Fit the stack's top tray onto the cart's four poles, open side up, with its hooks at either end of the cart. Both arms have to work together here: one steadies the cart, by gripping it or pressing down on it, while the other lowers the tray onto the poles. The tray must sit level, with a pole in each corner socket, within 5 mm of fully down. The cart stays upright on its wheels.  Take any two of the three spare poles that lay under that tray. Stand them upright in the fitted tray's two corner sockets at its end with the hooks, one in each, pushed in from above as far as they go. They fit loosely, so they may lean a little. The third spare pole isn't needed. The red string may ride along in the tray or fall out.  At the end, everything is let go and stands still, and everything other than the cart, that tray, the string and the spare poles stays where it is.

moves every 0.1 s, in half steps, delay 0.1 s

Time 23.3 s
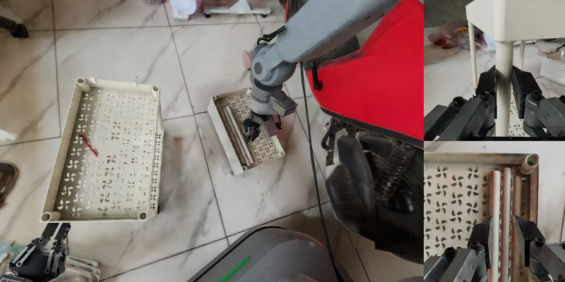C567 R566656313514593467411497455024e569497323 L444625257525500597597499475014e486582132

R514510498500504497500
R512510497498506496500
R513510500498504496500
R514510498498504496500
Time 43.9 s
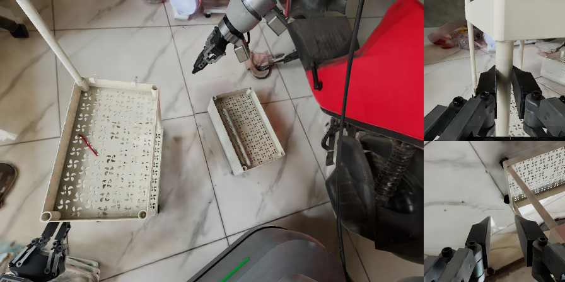C567 R512616348456588482484473405027e598487322 L444625257525500597597499475014e486582132

R528520473493514487500
R534526468493518482500
R531522466494514485500
R530522467493516487500
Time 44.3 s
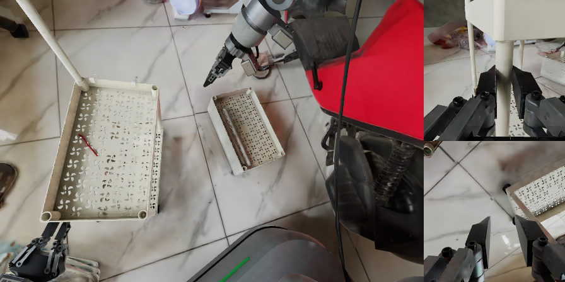C567 R521622343466592482470471409027e598487322 L444625257525500597597499475014e486582132

R535528467492518484500e483486499
R530526467493514487500e474482501
R533526470497514485500
R536528469495520484500
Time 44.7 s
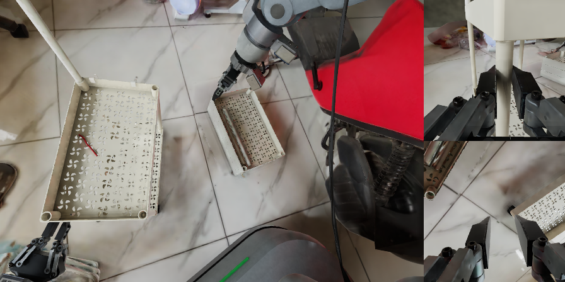C567 R529629338475595482454472415027e596486322 L444625257525500597597499475014e486582132

R529524465493516487500
R530528467494514485500e460490502
R535532467493518482500e448488503
R533526473495514484500
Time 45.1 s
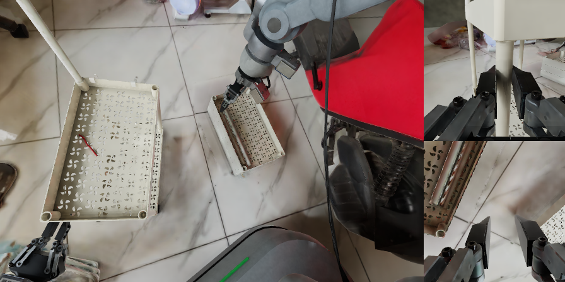C567 R538636330485597479440475424027e592486322 L444625257525500597597499475014e486582132

R536528472495516484500
R537532465493520482500
R533530467494516485500e456504502
R533530470494514485500e446504502
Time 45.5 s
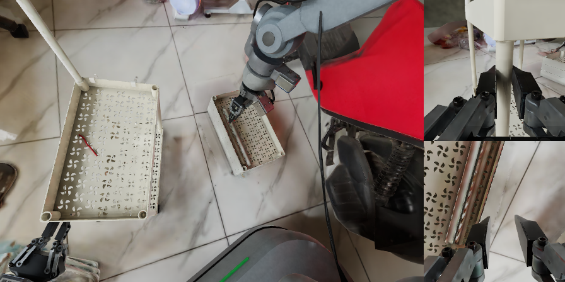C567 R547642324495597476428480434027e586488323 L444625257525500597597499475014e486582132

R537532471493518482500
R535530477495516484500
R532532474494516485500
R531532473494518485500e459522501
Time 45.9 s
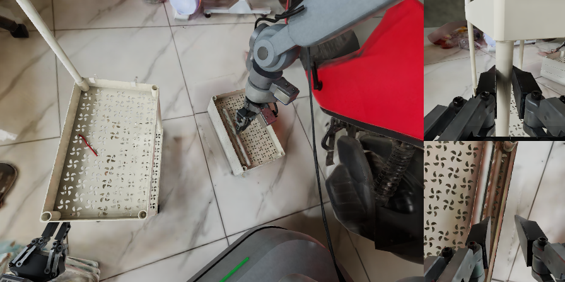C567 R555649317504596471418487444027e578491324 L444625257525500597597499475014e486582132

R532530474497516485500e457520500
R514516491499508492500
R510512493499506494500
R508514493499508494500
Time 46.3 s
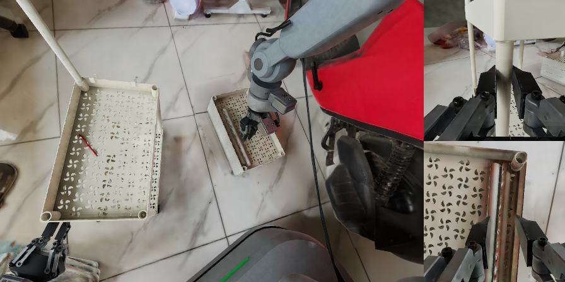C567 R562653313510594467413493451027e573495324 L444625257525500597597499475014e486582132

R510516490499508494500
R506512492499508494500e474510498
R502508494500506497500e474506498
R501508498500504497500
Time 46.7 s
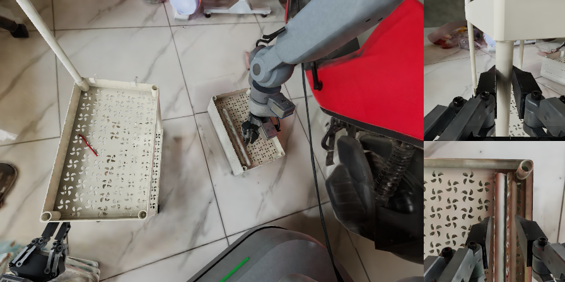C567 R565656310514593465411496455027e571498324 L444625257525500597597499475014e486582132

R501508498
R498508499500504497500
R500508497500506497500
R496504502
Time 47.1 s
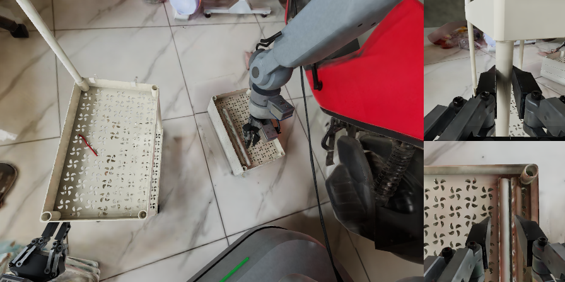C567 R567658309515592463409499458027e569499324 L444625257525500597597499475014e486582132

R493500502
R489500504
R489500504
R489500504
R489498504
R489498504
R491498506
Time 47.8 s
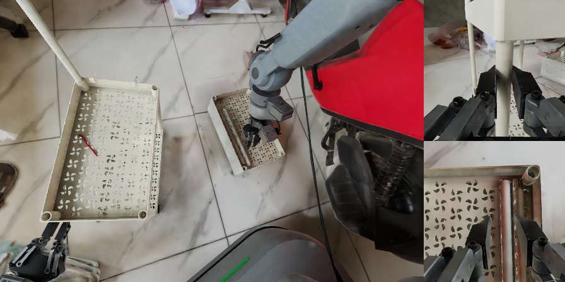C567 R567658309516592463409499459027e569500324 L444625257525500597597499475014e486582132

R492500504
R490500503
R490500503
R490500503
R492500504
R492500504
R493498502
R493498502
R493498502
R493500502
R493500502
R494500501
R494500501
R494500501
R494500501
R494500501
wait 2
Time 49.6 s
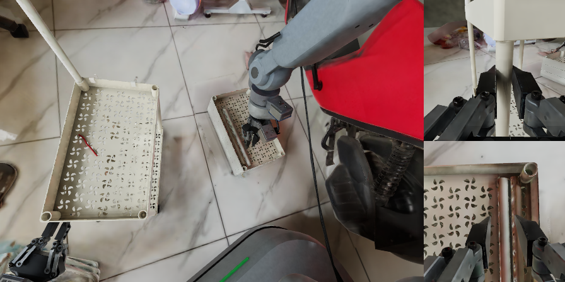C567 R566658309515592464409498459027e568501324 L444625257525500597597499475014e486582132

hold
R500522503
R500538503500498500500
R504542501
R503528502
R503522502
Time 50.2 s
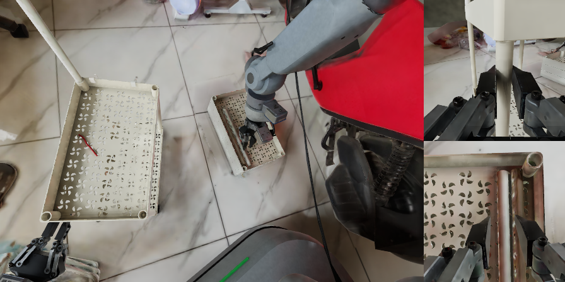C567 R566665310515592464409498458027e567506324 L444625257525500597597499475014e486582132

R503522500500498500500
R504522498
R503516500e485514496
R502514501e484512495
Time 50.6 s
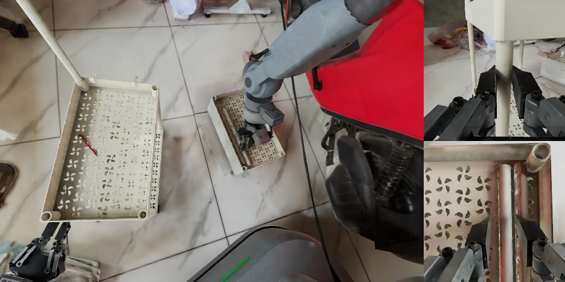C567 R566669310515592464409498458027e566510324 L444625257525500597597499475014e486582132

R504514501
R507516500
R506516499
R503510500500498500473
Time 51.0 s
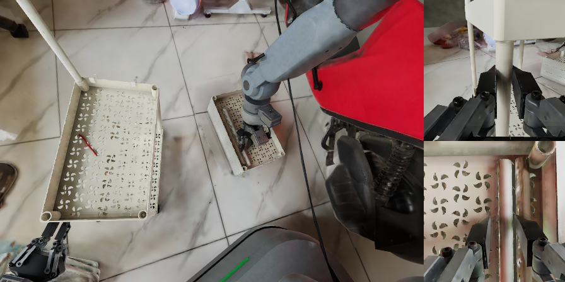C567 R566671310515592464409498457027e565512323 L444625257525500597597499475014e486582132

R501504498500498500473
R500500500500500500484
R501500498500500500487
R501500498500500500487
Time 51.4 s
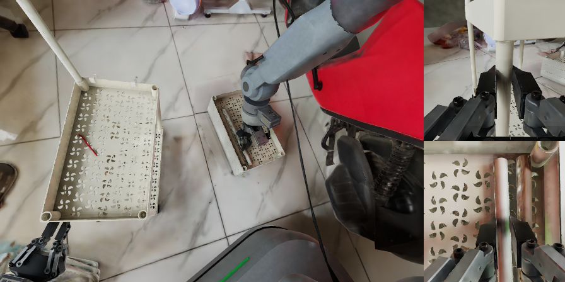C567 R566672310515592464410498457014e565510323 L444625257525500597597499475014e486582132

R501500498500500500487
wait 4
R502462501
R502422501
R487410507502494507490
R474420505502486514490
R457432507503480522490
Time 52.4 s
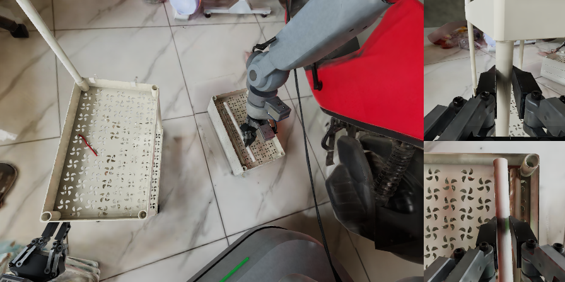C567 R563657311512593466412494452013e568498323 L444625257525500597597499475014e486582132

R448440513505478529490
R442442511504478531490
R440442510505476529490
R440442512507476530490
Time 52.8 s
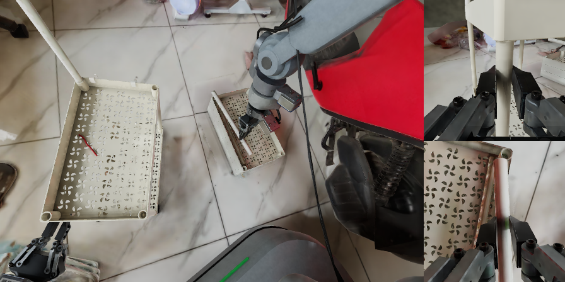C567 R552645314498596471425479437013e575486322 L444625257525500597597499475014e486582132

R442442511504476531490
R443442512504476531490
R441442515507476530490
R442444514505478529490
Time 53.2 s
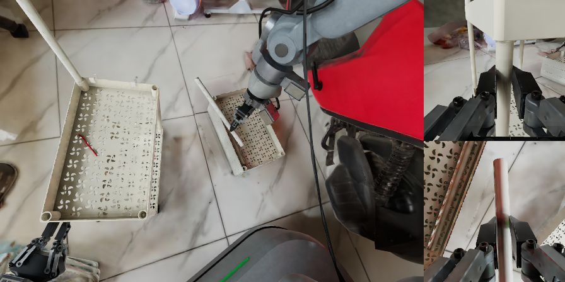C567 R540633316481594473444467424013e582478320 L444625257525500597597499475014e486582132

R443446512504476531490
R446448514507476530490
R449450514507478530490
R449450511505476529490
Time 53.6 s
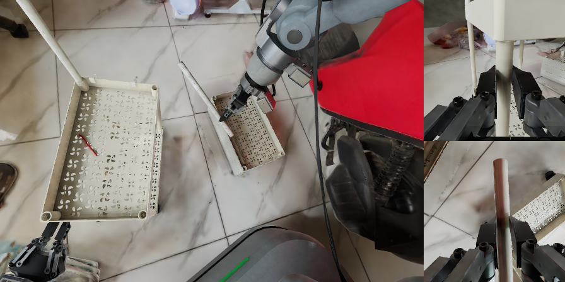C567 R528623318465589471467460414013e588474318 L444625257525500597597499475014e486582132

R452452514505476529490
R451452518507476530490
R455456516507476530490
R455456516507478530490
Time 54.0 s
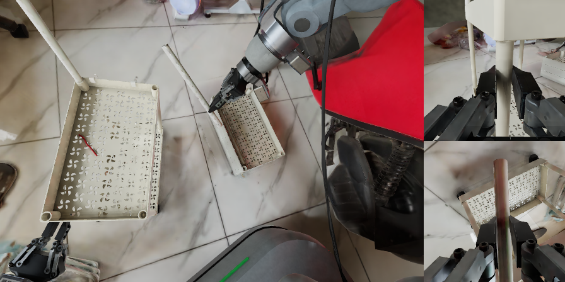C567 R520614319454582468490459409013e592473318 L444625257525500597597499475014e486582132

R458458516505478529490
R459462514505476529490
R458464516507476530490
R461466515507478530490
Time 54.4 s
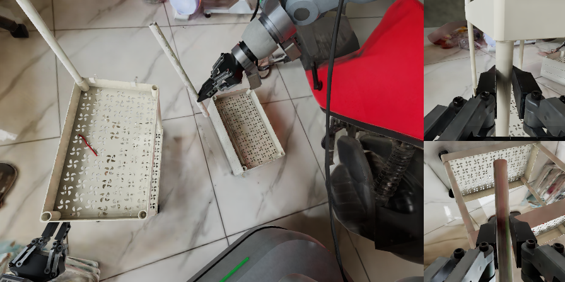C567 R509604322441570460519464409013e595476319 L444625257525500597597499475014e486582132

R463466515505478529490
R465466513505476529490
R463468515508476529490
R465468516508476529490
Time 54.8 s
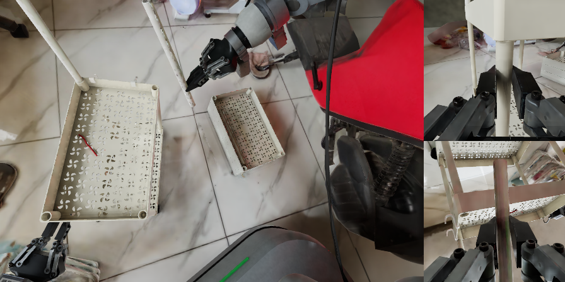C567 R502597323435560453539473412013e595481321 L444625257525500597597499475014e486582132

R465468513505476529490
R462470514505478529490e497554513
R461470515507478530490e499558514
R461470515505478529490
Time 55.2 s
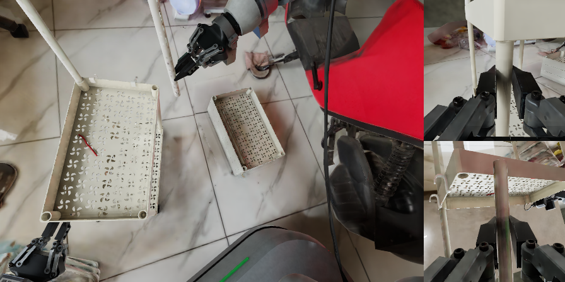C567 R494589324433545442561490421013e592491323 L444625257525500597597499475014e486582132

R461476515507480528490
R466496515505490516490e487552507
R479514511e501546506
R487514507
